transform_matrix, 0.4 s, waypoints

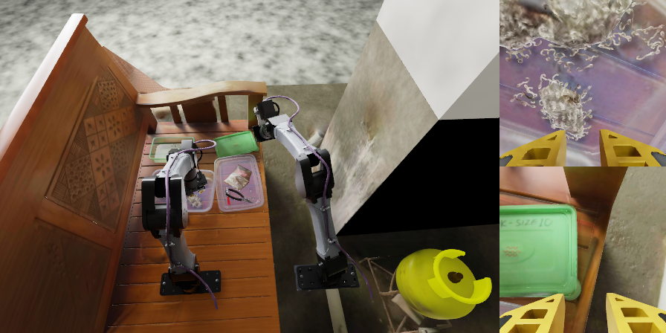R 565 -46 98, 52 15 -84, 25 -97 -2, 24. L 325 230 52, 0 0 -100, 40 -92 0, 18. Camera -155 45 971, 54 -3 -84, -5 -100 0
right matrix: 0.816 0.249 0.522 0.565 0.199 -0.968 0.150 -0.046 0.543 -0.018 -0.840 0.098; gripper: 0.024
left matrix: 0.915 0.403 0.004 0.325 0.403 -0.915 -0.002 0.230 0.003 0.003 -1.000 0.052; gripper: 0.018

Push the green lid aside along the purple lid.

right matrix: 0.814 0.241 0.529 0.591 0.201 -0.971 0.132 -0.027 0.545 -0.002 -0.838 0.063
left gripper: 0.017
